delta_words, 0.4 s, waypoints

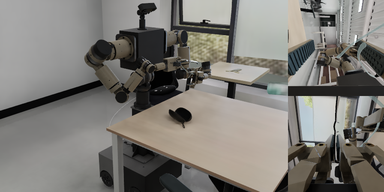R 271 462 1956, 74 0 67, 4 100 -5, 4. L 305 577 1919, -58 -17 -80, 10 -99 13, 76. Base. Head 0 54. Camera 822, 0 34 94, 100 0 0

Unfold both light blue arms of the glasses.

R right 0 tipaway 0 close 4 L right 25 down 5 near 19 ccw 3 B499499500 E500499
